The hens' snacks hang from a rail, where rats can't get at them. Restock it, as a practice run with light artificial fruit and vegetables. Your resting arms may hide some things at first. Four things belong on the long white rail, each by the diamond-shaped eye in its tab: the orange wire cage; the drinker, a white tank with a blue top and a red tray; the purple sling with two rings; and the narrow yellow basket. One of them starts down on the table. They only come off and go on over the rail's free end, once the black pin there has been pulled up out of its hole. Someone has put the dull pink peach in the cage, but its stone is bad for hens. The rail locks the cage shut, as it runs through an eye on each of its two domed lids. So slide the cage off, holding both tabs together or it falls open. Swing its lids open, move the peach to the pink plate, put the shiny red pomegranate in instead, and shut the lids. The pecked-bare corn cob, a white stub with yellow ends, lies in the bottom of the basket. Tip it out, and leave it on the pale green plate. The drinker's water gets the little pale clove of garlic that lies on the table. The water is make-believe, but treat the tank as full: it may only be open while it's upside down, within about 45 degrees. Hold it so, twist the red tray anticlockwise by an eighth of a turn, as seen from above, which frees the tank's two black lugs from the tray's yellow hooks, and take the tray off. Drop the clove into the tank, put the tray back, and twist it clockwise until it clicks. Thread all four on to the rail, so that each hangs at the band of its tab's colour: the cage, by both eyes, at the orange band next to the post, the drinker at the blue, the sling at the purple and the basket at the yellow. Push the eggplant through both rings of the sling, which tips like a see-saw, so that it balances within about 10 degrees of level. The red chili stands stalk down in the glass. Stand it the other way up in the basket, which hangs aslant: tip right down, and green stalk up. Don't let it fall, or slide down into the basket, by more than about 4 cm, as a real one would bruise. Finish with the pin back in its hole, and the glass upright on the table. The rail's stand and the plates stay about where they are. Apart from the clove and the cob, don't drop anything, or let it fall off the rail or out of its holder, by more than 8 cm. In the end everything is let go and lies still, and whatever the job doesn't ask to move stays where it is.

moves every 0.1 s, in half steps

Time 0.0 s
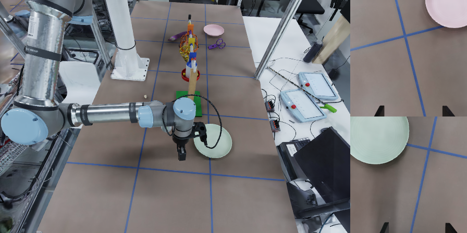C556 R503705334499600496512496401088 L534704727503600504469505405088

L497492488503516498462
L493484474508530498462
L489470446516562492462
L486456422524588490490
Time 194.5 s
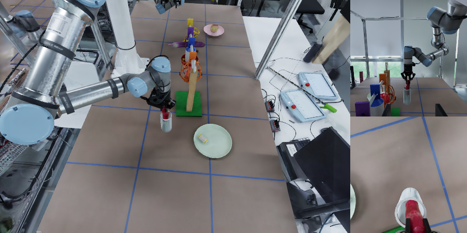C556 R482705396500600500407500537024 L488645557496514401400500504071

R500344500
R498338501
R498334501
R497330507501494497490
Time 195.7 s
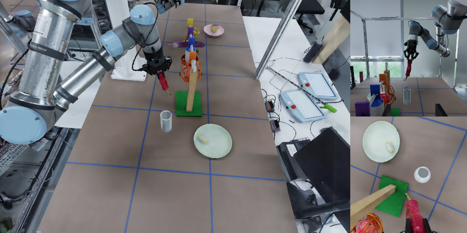C556 R480658409515598513405518474024 L487645557496514401400500504071

R485430595506356445490
R487434599503356440490
R491436601501358436490
R492440603501360432490
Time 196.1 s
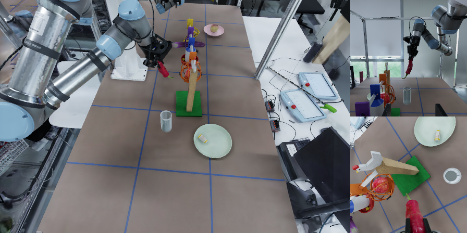C556 R479649422527592530450540423024 L487645557496514401400500504071

R496442605499362428490
R499448606498364424490
R500452608499366421490
R502454608499368417490
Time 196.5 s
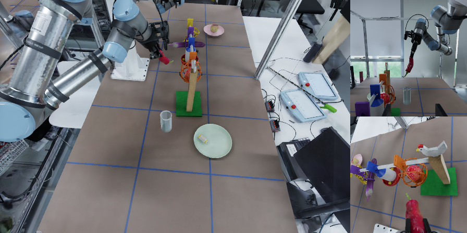C556 R479642435531583547513545412024 L487645557496514401400500504071

R503454610498372412490
R504456612500374407490
R504456612500378404490
R504456612502382398490
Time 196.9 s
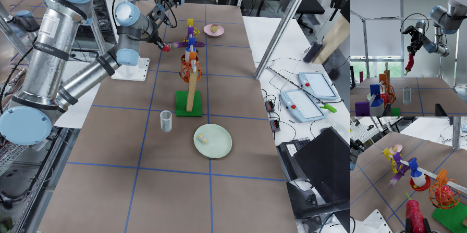C556 R479637448530571564570528435024 L487645557496514401400500504071

R504456612504384395490
R504456612507388391490
R504456612507392388490
R504456612510396384490
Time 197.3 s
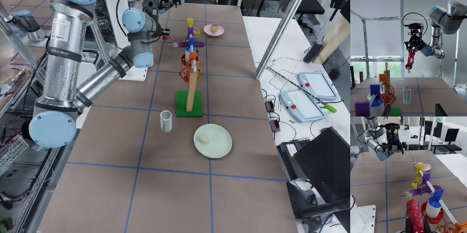C556 R480632462524557579597490477024 L487645557496514401400500504071

R504456612513400382490
R506472627510408382490
R508488640508416381490
R509514658502428387490
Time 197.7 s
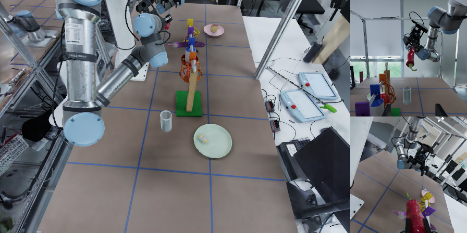C556 R481628477515543589582445513024 L487645557496514401400500504071

R511534673495440391490
R511550680492448397490
R512558682489454401490
R510554660491462415490
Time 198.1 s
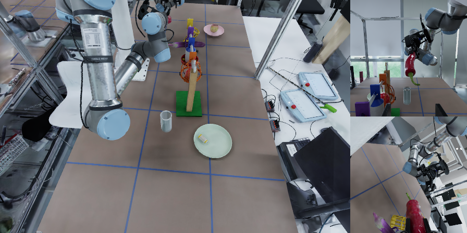C556 R483634498512539591546417530024 L487645557496514401400500504071

R507548636492468428490
R503532594493478450490
R501520560496486470490
R501510532497492483490
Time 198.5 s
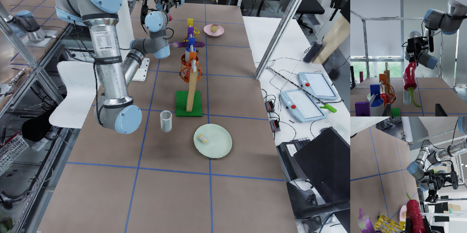C556 R483638510512539591523410536024 L487645557496514401400500504071

R500504516499496491490
R500502507
R500500504
hold
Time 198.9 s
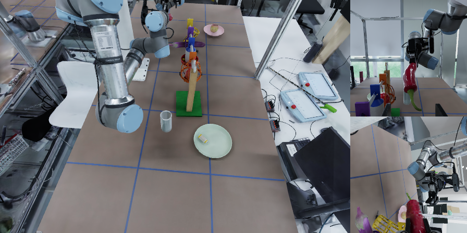C556 R483639512512539591518409537024 L487645557496514401400500504071

hold
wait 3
L503506475497502499500
L504512449496506498500
L506518413493510497500
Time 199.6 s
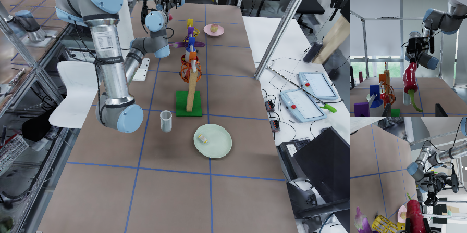C556 R483638512512539591518409537024 L488645555495513401400500505071

L505522385490514495500
L500520376491512496500
L496518377493508497500
L493514392496506498500
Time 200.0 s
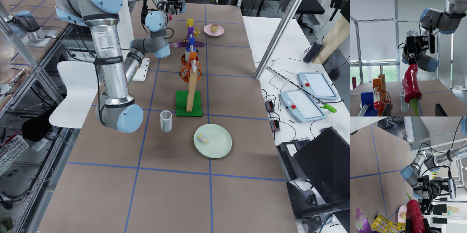C556 R483638512511539591519409537023 L488648541490510401401502510071

L493510406
L493506427
L493504441
L495504461500500500460
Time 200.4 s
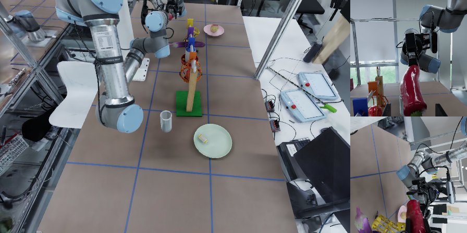C556 R483638512512539591519409537023 L487649531489509401401503511071

L496502474500500500460
L498502485500500500460
L499500491
L500500496500500500460
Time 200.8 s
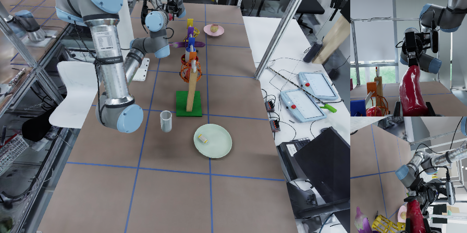C556 R483639512512539591518409537023 L487649529489509401401503511039

L501500497500498500460
L501500497500500500464
L499500498500500500465
L499498498500500500465
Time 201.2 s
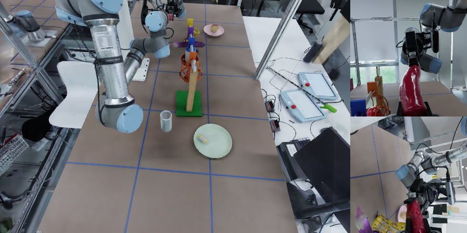C556 R483639512512539591518409537024 L487650528490510401401503511035

hold
R500500500500500500527
R500500500500500500526
R500500500500500500526
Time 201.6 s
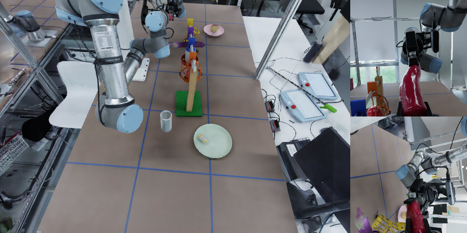C556 R483639512512539591518409537024 L487650528490510401401503511035

R500500500500500500526
R499492482500500500522
R496484463500500500506
R491472435 L511480514505498492490
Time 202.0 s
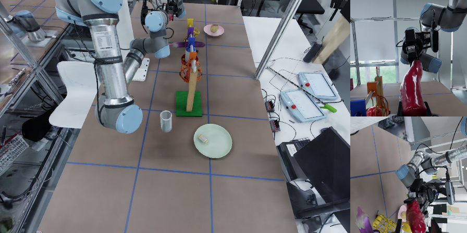C556 R483638511512539591518409537050 L487650528490510401401503511034

R488462411 L524464528509496483490
R486454396 L544442546525492459490
R484452388 L559426560538488440490
R486456399 L572416569554488423490
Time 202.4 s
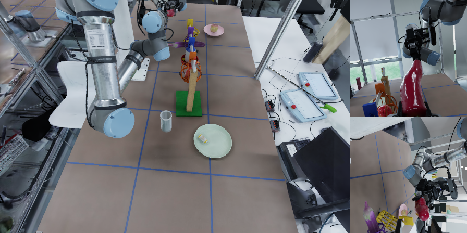C556 R482633498512539591518409537050 L491643532495519402402516509034

R487462412 L579414574564490412490
R491474438 L591418574574498409490
R493484462 L601424575578502409490
R497490479 L614432569585512412490
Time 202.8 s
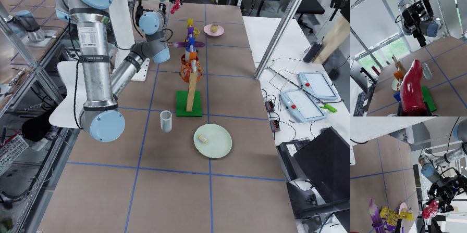C556 R481629490512539591518409537050 L502633540510546412414549516034

R498496489 L625440565589518416490
R500498496 L636452558594526424490
L642458554599530431490
L648472548600538442490
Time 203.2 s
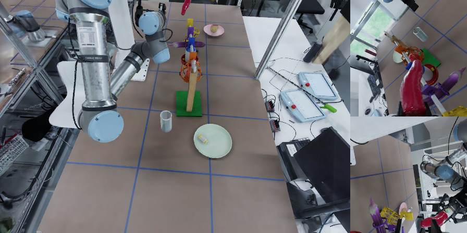C556 R480629489512539591518409537050 L519627547523571433436563545034

L653484545604544451490
L655510537607550464490
L655530528607556475490
L651558519606562490490
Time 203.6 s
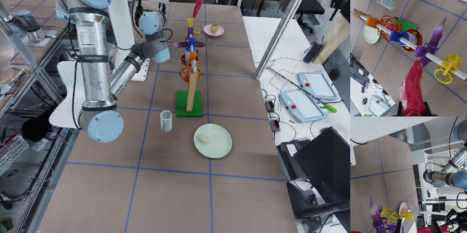C556 R480629489512539591518409537050 L538628551527589464459544580034

L646578510605564500490
L615594505591562520490
L585606502576556533490
L540600501554540542490
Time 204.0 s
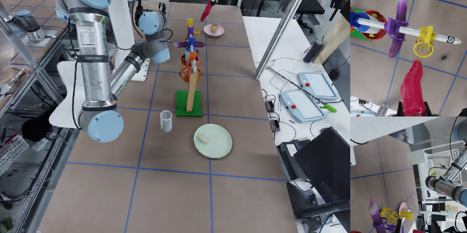C556 R480629489512539591518409537050 L553639551518598496481507598034

L507590500533526548490
L493564500518514538490
L490542499508506525490
L493524500504502514490
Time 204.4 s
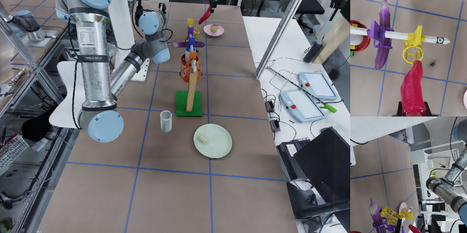C556 R480629489512539591519409537050 L554647551503600506489494599034

L497512499501500506490
L497506499
hold
hold
